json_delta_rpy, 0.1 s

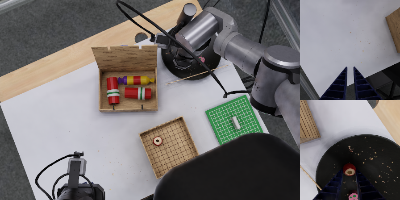R 430 -210 25, 11 13 -99, 77 -64 0, 28. L 174 226 131, 26 -15 -95, -44 -90 2, 16. Camera 171 29 1129, 15 -7 -99, -43 -90 0

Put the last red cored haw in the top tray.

{"right": {"position": {"x": 0.4, "y": -1.5, "z": 0.2}, "grip": 0.14}}
